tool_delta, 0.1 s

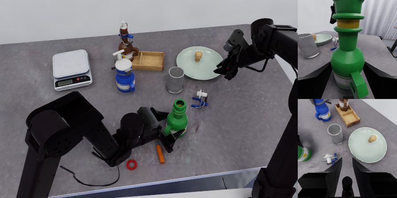R 243 584 577, -53 78 33, 52 0 85, 28. L 87 664 402, 86 20 47, 48 -1 -88, 70. Camera 717, 0 80 60, 100 0 0

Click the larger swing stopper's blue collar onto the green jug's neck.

R456469511516501481499 L500500500500500500459
